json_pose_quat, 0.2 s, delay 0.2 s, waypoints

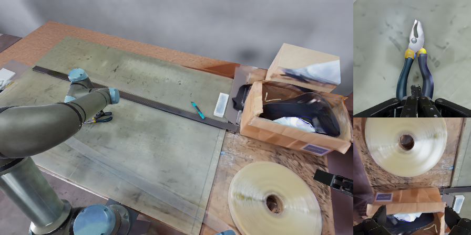R 369 -332 433, 48 -1 -88, 0 100 -1, 88. L 449 656 49, 0 -1 -100, 74 67 -1, 1. Camera 106 10 905, 49 22 -84, 41 -91 0
{"right": {"position": [0.369, -0.332, 0.433], "rotation": [0.249, -0.002, 0.969, -0.003], "gripper": 0.088}, "left": {"position": [0.449, 0.656, 0.049], "rotation": [0.001, -0.404, -0.915, 0.004], "gripper": 0.001}}

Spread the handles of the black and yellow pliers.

{"left": {"position": [0.450, 0.653, 0.018], "rotation": [-0.001, -0.403, -0.915, 0.003], "gripper": 0.000}}
